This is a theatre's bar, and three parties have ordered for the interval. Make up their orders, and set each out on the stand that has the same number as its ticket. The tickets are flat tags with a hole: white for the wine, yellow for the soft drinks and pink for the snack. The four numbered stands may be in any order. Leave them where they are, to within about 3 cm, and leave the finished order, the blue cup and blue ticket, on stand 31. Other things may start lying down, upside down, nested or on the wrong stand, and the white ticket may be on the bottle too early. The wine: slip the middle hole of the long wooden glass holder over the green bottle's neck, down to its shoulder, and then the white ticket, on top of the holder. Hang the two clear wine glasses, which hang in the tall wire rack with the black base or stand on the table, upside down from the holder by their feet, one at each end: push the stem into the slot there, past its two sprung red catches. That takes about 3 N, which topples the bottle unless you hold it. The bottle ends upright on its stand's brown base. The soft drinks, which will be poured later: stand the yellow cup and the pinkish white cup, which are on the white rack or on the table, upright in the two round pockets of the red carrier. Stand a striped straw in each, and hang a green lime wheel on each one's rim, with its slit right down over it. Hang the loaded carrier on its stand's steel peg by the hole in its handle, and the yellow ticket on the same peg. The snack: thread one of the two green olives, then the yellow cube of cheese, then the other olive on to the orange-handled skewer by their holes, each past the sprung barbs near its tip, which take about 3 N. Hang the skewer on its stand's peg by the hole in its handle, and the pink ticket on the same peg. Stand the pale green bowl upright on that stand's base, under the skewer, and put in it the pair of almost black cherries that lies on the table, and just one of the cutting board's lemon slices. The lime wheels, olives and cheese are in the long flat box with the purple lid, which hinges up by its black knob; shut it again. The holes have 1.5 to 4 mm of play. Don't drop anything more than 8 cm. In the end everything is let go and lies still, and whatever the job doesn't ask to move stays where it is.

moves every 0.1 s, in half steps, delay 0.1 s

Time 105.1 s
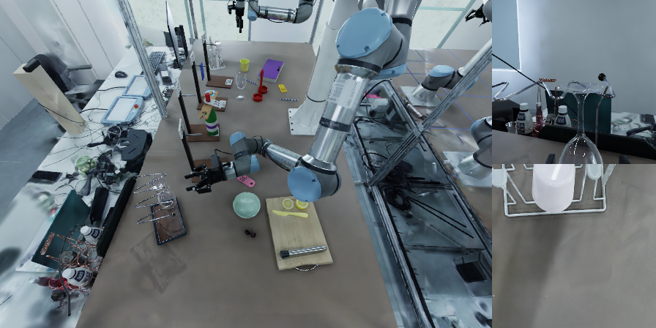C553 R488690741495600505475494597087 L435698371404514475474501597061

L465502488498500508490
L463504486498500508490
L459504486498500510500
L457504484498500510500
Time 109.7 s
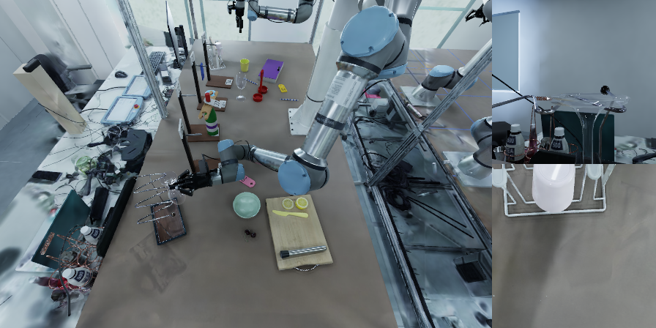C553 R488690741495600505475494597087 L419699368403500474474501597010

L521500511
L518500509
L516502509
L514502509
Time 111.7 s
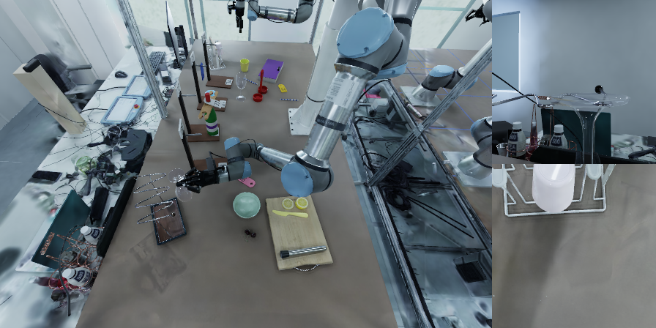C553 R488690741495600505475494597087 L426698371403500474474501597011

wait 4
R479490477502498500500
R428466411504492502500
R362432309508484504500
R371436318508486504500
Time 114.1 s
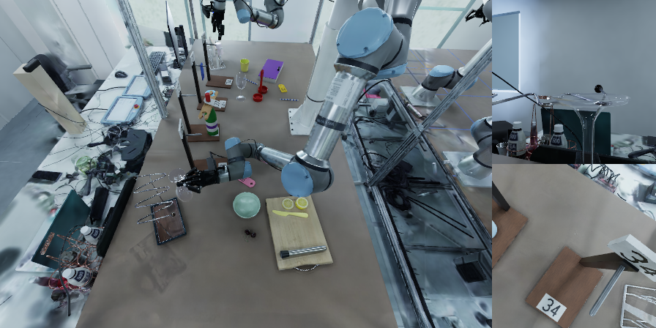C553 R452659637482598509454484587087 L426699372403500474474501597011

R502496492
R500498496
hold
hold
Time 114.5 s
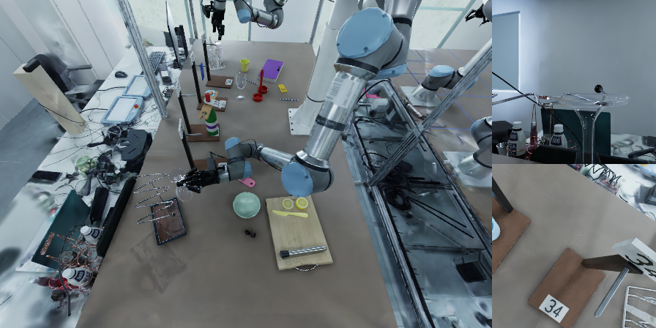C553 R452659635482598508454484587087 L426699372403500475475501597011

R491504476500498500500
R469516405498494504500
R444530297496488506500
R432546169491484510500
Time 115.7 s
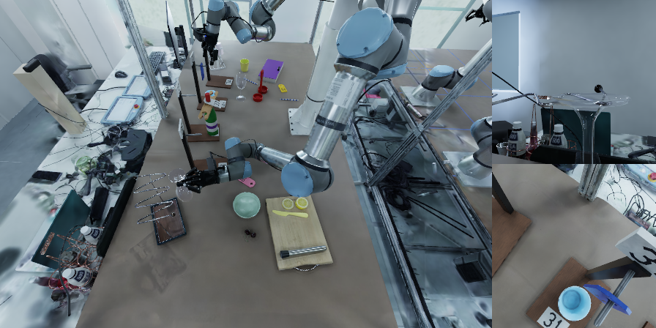C553 R443666563474597496445488582087 L426699372403500475475501597010

R537504284486494503500
R566496204478492503500
R557494269482494503500
R574488246480494501500
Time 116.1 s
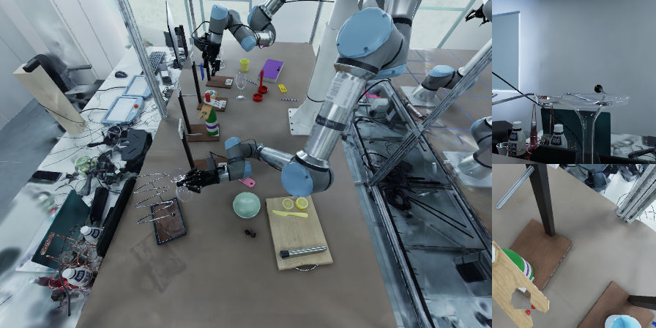C553 R448667534473596489442493581087 L426699372403500475475501597010

R569486284482494501500
R552488341486496501500
R535492398490498500500
R519496445
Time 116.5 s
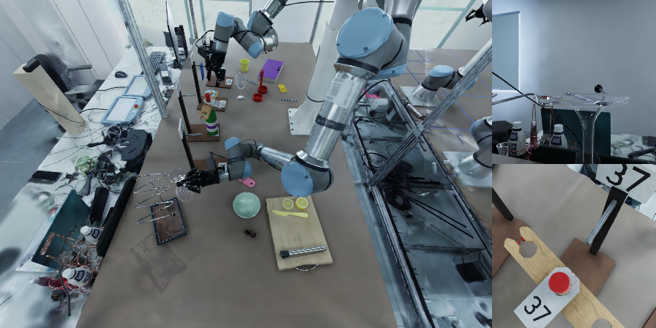C553 R456665508473594481440499580087 L426699372403500475475501597010

R509500474
R503502488
R500502494
hold
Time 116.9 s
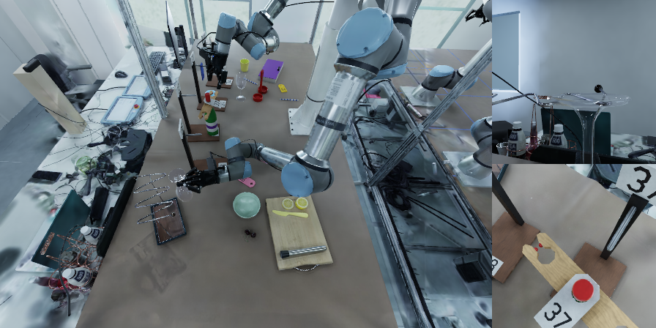C553 R458665502472594479440500580087 L426699372403500475475500597010

hold
hold
hold
hold
R492506496502500500465
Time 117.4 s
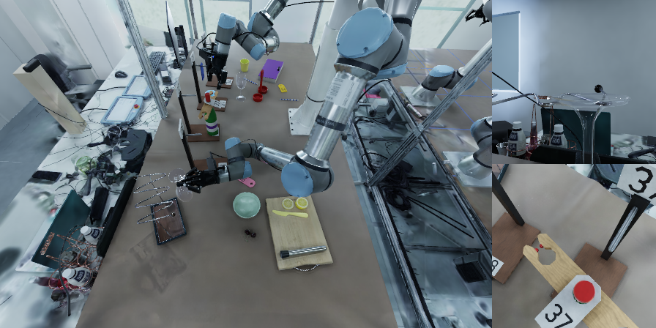C553 R458665502472594479440500580087 L426699372403500475475500597010

R484512491502500500465
R477518485500498500465
R479516485
R479518485500500500481
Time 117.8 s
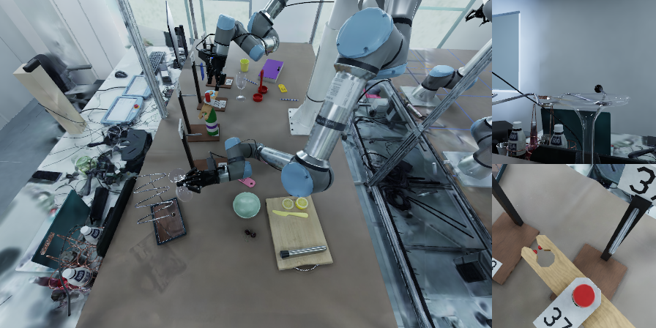C553 R456666501473594480440500580063 L426699372403500475475500597010

R479518485
R479520485
R481520485
R481520487
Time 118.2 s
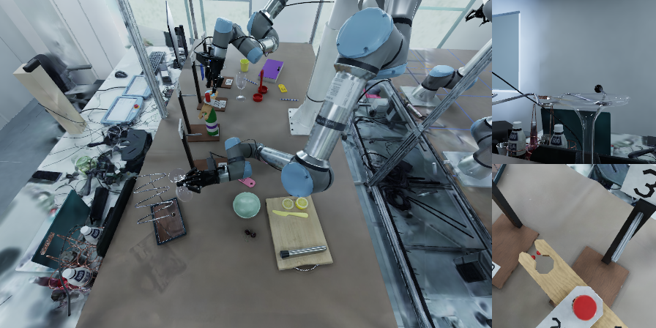C553 R454669500473594480440500580052 L426699372403500475475500597010

R483518487
R485518487
R487516489
R489514489
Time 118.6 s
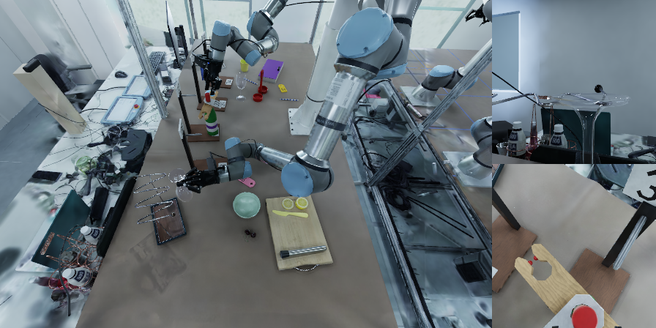C553 R452671498473594480440500580052 L426699372403500475475500597010

R492512492
R494510492
R496512494
R496512494
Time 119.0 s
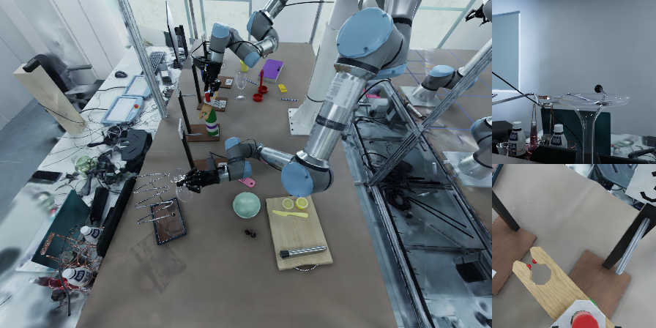C553 R450673497473594480440500580052 L426699372403500475475500597010

R498512496
R498510496
R498510496
R498508496
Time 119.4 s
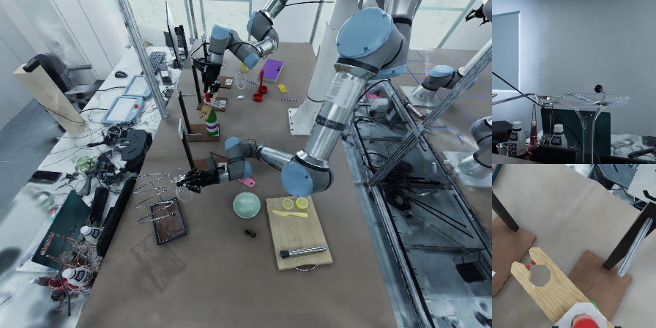C553 R450674497473594480440500580052 L426699372403500475475500597010

R498508496
R498508498
R498508498
R498508498
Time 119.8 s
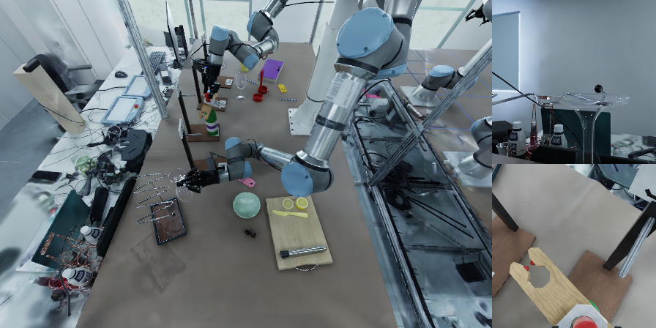C553 R449675496473594480440500580052 L426699372403500475475500597010

R500508498
R500508496
R500508496
R498508496
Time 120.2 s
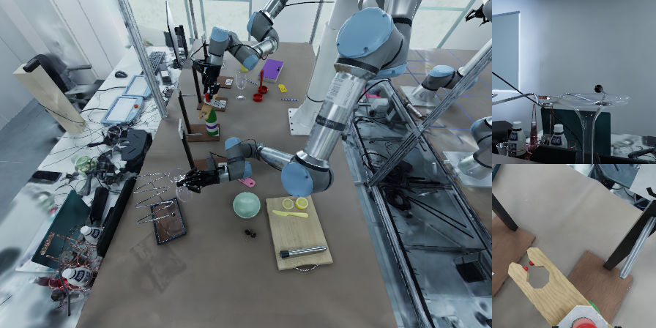C553 R449676496473594480440500580052 L426699372403500475475500597010

R498506496
R500504498500500500460
R500504498500500500460
R500502498500500500460
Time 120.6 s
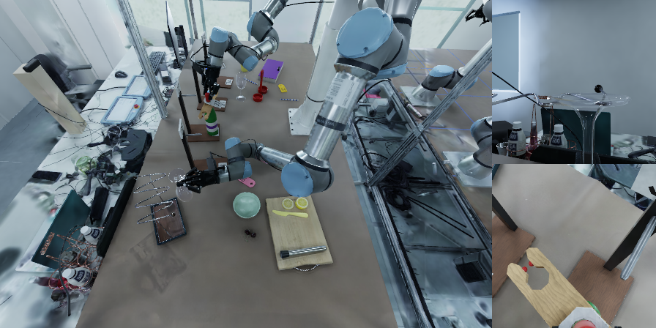C553 R449677496473594480440500580052 L426699372403500475475500597010

hold
R502500500500500500465
R502500500500500500473
R502500500500500500473
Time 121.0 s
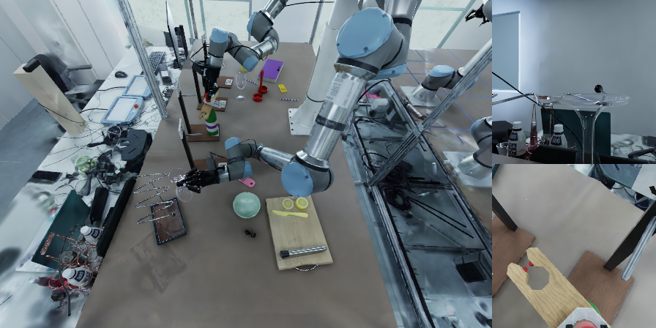C553 R449677496473594480440500580027 L426699372403500475475500597010

R502500500500500500473
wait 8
L515504561500508500490
L555510692498526498490
L609510811500544496490
L602510783500540496490
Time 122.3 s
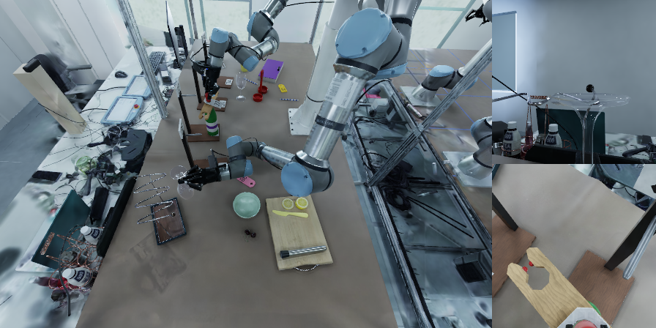C553 R449677496473594480440500580027 L428699379402500478478501598010

L583504716500530498490
L581500678502526498490
L556498617500516498490
L540498580500512500490
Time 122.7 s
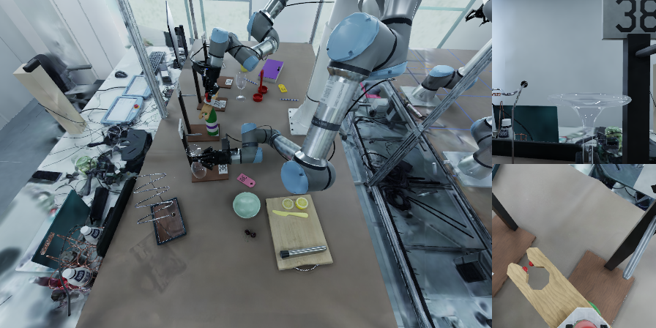C553 R449677496473594480440500580027 L439700409400502493493501600010

L524500547500506500490
L513500525
L507502514
L504502508
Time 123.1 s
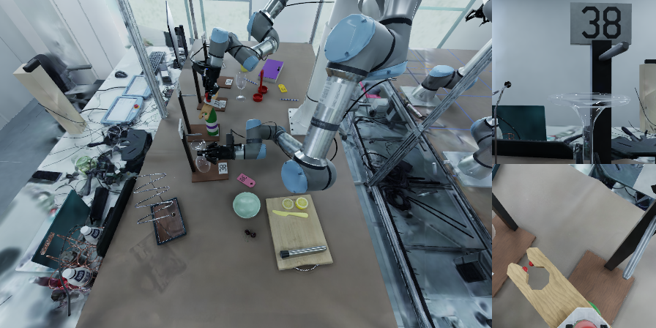C553 R449677496473594480440500580027 L443699416400502496496501600010

L502500506
hold
hold
hold
